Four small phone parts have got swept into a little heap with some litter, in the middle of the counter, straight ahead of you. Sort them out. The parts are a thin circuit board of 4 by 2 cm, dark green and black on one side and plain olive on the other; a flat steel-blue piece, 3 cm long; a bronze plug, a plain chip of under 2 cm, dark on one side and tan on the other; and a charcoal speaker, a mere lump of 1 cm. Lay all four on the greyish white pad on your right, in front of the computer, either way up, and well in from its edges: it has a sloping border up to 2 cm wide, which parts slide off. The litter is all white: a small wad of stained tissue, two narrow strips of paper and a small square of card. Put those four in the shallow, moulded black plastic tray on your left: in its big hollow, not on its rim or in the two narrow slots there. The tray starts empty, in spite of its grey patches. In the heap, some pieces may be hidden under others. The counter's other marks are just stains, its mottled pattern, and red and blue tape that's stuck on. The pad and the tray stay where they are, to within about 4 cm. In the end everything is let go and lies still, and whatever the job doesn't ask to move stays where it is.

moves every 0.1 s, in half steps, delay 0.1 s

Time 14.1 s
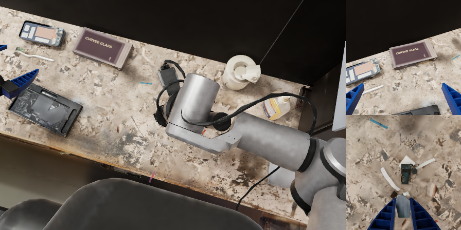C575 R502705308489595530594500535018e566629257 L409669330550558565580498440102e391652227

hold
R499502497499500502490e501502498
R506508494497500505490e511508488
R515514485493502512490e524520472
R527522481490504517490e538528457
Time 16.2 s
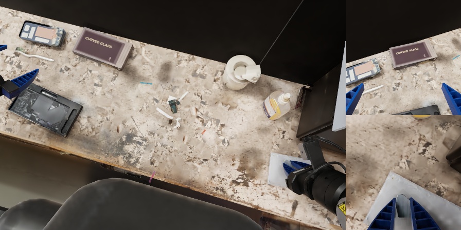C575 R585717268483589542595503531018e598622183 L409669330550558565580498440102e391652227

R532490479499496493490e503480483
R514496492e501492494
R503498499
hold
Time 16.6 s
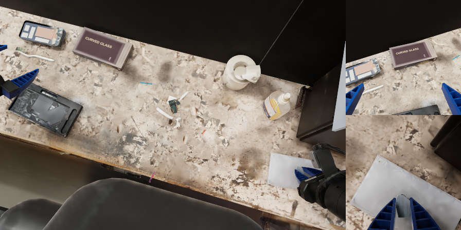C575 R589716266485590541594500533018e598619180 L409669330550558565580498440102e391652227

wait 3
R503512499
R503524499
R501530498
R500530500
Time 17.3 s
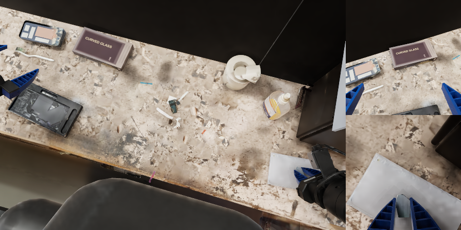C575 R589719265485590541594500533018e597621180 L409669330550558565580498440102e391652227

R500518500502500501514
R499506502502500501514
R500502500500500500512
hold
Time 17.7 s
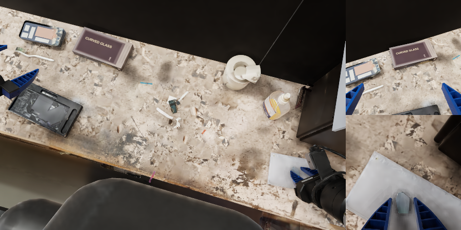C575 R589721266485590542594500534029e597623180 L409669330550558565580498440102e391652227

hold
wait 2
R500490500
R500476500
R492444502
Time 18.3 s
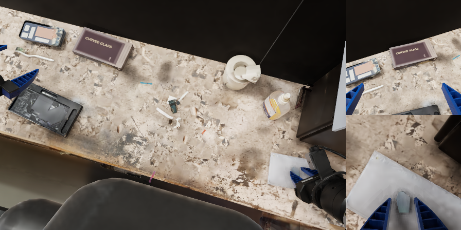C575 R589721265485590541594500533030e597622180 L409669330550558565580498440102e391652227

R484422505
R465418510
R452424512
R466456508
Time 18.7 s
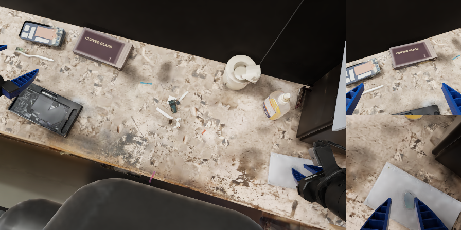C575 R584707267485590541595501532030e600614179 L409669330550558565580498440102e391652227

R488484505
hold
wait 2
R499502502500502500500e499504502
R497512510499506502500e494522506
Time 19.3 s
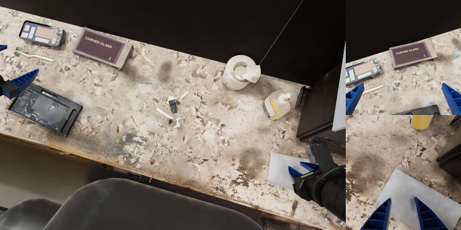C575 R582703268485590542594500533030e600614179 L409669330550558565580498440102e391652227

R487524523499512506500e490546515
R477538538497516510500e484566530
R457548552495518513500e477582546
R433554568494516515500e468592567
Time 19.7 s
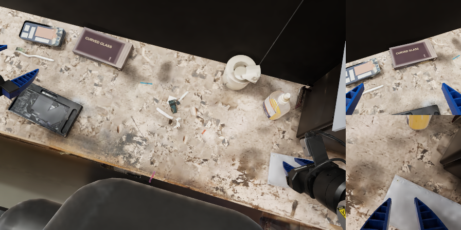C575 R578710273485590540597506522030e596625186 L409669330550558565580498440102e391652227

R405554580493512517500e459596587
R377548590491508516500e447592608
R353538597489502512500e435580626
R334522598489496508500e425564639
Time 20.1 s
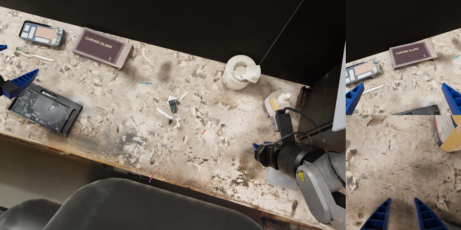C575 R559720287480591536598516514030e588640201 L409669330550558565580498440102e391652227

R327504594493490501500e416544643
R328488583494484494500e409524639
R337476572497482489500e406506633
R356466562500484484500e408490616
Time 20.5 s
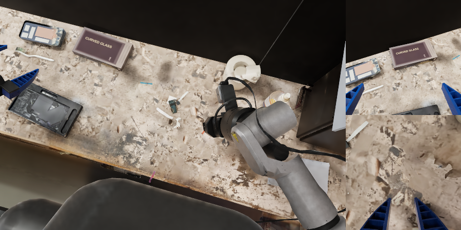C575 R527721304480594528597515519030e572649228 L409669330550558565580498440102e391652227

R380464548503484481500e414482597
R404464536505486482500e427478574
R432470524506490485500e444480551
R460480514505494491500e466486529
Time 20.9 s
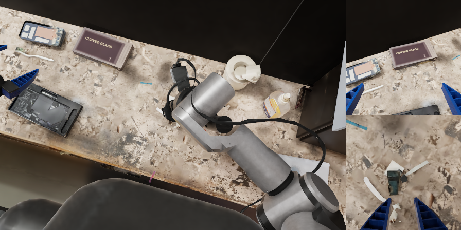C575 R503714313490595529596502528030e556646246 L409669330550558565580498440102e391652227

R484494507e484494512
R499500502
hold
hold
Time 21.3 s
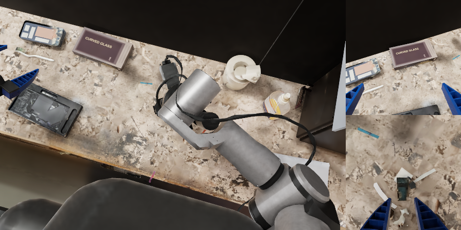C575 R502713314491595530596500529030e553645248 L409669330550558565580498440102e391652227

hold
R497512501
R497524501500498500500
R500532496e509488512
R502532497e514482517
R510532503500496496500
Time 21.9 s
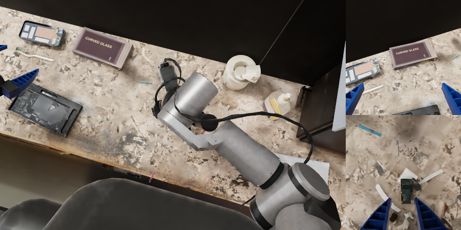C575 R500717314489595530595501530030e553644249 L409669330550558565580498440102e391652227

R506532501
R501524498
R499522497e506488510
R501524498e507486513
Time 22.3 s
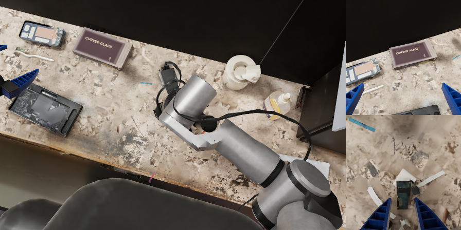C575 R501722314490595530595500531030e553643250 L409669330550558565580498440102e391652227

R511518501
R506512501
R503508499
R501506498
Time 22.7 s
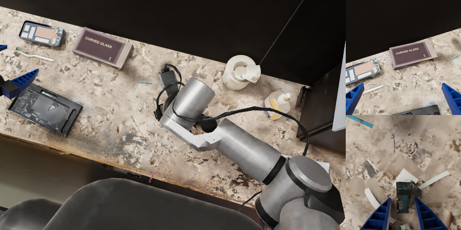C575 R501725314490595530595500531030e554642251 L409669330550558565580498440102e391652227

R498504499500500500469e504490509
R500504500500500500469e504490509
R506502501498500499481
R507502499498500499481
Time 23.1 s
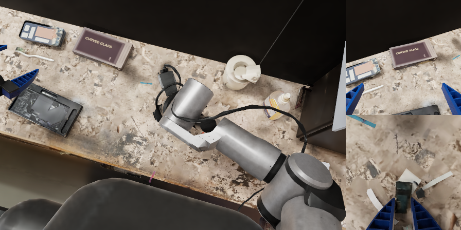C575 R500726314490595530595500532020e554641252 L409669330550558565580498440102e391652227

R507502499500500500481
R504490500
R503478499
R504442497
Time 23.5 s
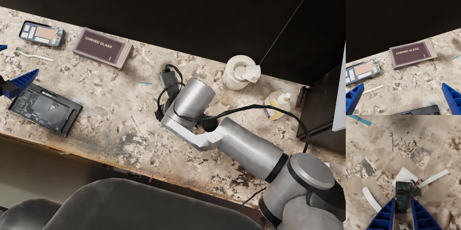C575 R502725313491595529595500532020e557639252 L409669330550558565580498440102e391652227

R510414494
R528408490e560452515
R542416482e572444510
R534450489
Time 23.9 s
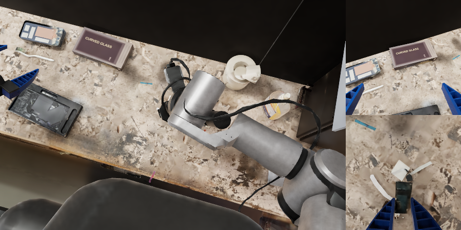C575 R508708310490595529595501531020e564634254 L409669330550558565580498440102e391652227

R508482498
R495496497
R497498498
R497498498
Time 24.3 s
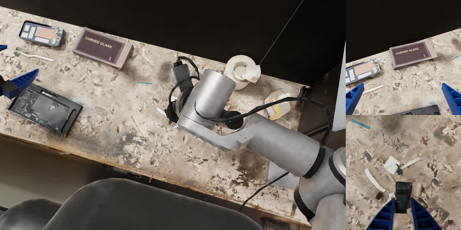C575 R509706310490595530595500531020e568631254 L409669330550558565580498440102e391652227

hold
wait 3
R504504497e504500497
R517514486495500504490e518504485
R538530473490500510490e538510464
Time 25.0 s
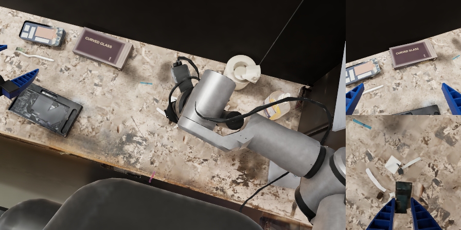C575 R509707309489595529595501532020e570631253 L409669330550558565580498440102e391652227

R559542460487500516490e559514443
R578548450487500520490e572512423
R594550438490502522490e582504406
R614546431495506522490e584494389
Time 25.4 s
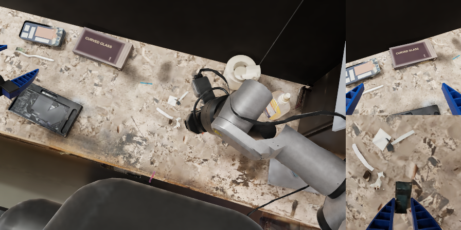C575 R523716299475594521593518533020e583632238 L409669330550558565580498440102e391652227

R628538422498508520490e581482378
R642528421504510514490e574464374
R650516419508510507490e564446376
R658504416512510500490e554432381
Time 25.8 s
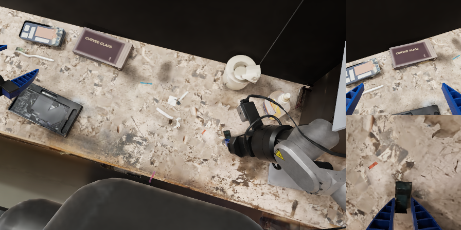C575 R545721286465591524591527531020e597627218 L409669330550558565580498440102e391652227

R659492419516508493490e544418392
R657482423515506485490e532410410
R647474428512504482490e521408429
R632468439510500478490e513410448
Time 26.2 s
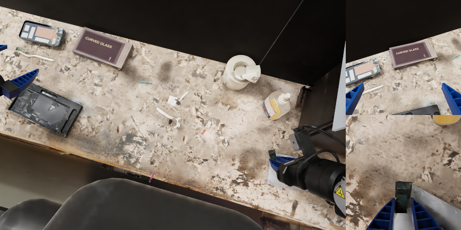C575 R576718272471589536594519530020e605611198 L409669330550558565580498440102e391652227

R613466448508498477490e508418465
R589468460507496479490e503430479
R565476470504496484490e501448487
R537484482503498490490e499470493
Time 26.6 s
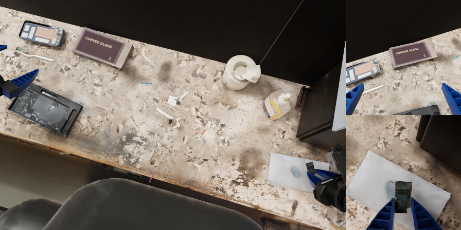C575 R597711263483590541595503532020e607597191 L409669330550558565580498440102e391652227

R516494493e499488497
hold
hold
hold
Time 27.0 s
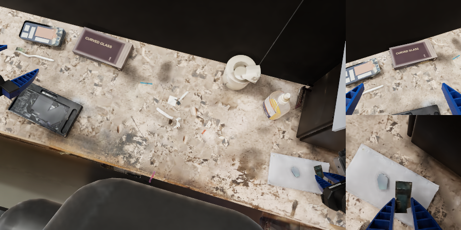C575 R600710262486590542595500533020e607594191 L409669330550558565580498440102e391652227

hold
R500510500
R500518500
R500526500
R500526500
R500526500
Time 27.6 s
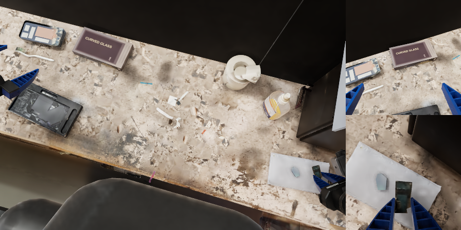C575 R600713262486590542594500533020e606597190 L409669330550558565580498440102e391652227

R500526500
R501526498
R501526498
R501526498
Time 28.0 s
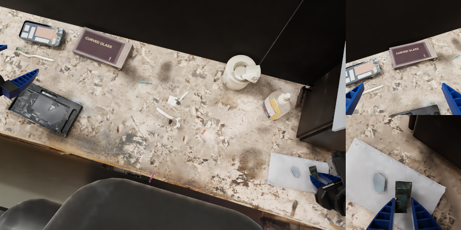C575 R600718262486590542594500533020e606602190 L409669330550558565580498440102e391652227

R500526500
R500516500500500500514
R500508500500500500511
R502502501498500499509
